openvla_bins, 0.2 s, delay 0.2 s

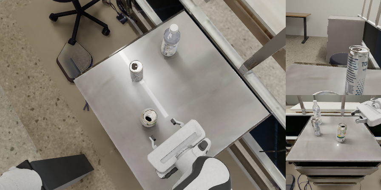R 70 119 758, -57 -66 49, 79 -61 10, 78. Camera 935, 0 -22 -98

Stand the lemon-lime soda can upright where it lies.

128 128 128 127 128 129 255
